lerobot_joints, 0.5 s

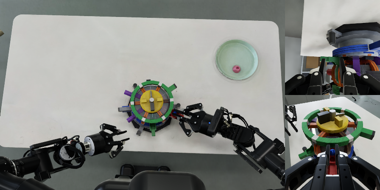R joints 35 -49 21 97 -126 -7 21, 331 -89 176, 35 84 -41, 92 -39 -1, 13. L joints -32 53 -3 -112 -49 -3 2, 240 105 109, 31 -74 -59, 92 39 0, 27. Camera 140 29 1358, 21 1 -98, 5 -100 0
{"right_j1.pos": 34.8, "right_j2.pos": -49.4, "right_j3.pos": 20.9, "right_j4.pos": 97.1, "right_j5.pos": -125.5, "right_j6.pos": -6.7, "right_j7.pos": 21.4, "right_grip.pos": 15, "left_j1.pos": -31.7, "left_j2.pos": 52.9, "left_j3.pos": -2.7, "left_j4.pos": -111.6, "left_j5.pos": -48.7, "left_j6.pos": -3.4, "left_j7.pos": 2.1, "left_grip.pos": 31}

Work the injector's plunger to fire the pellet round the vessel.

{"right_j1.pos": 35.0, "right_j2.pos": -49.4, "right_j3.pos": 20.8, "right_j4.pos": 97.2, "right_j5.pos": -125.7, "right_j6.pos": -6.3, "right_j7.pos": 21.5, "right_grip.pos": 32, "left_j1.pos": -31.7, "left_j2.pos": 52.9, "left_j3.pos": -2.7, "left_j4.pos": -111.6, "left_j5.pos": -48.7, "left_j6.pos": -3.4, "left_j7.pos": 2.1, "left_grip.pos": 31}
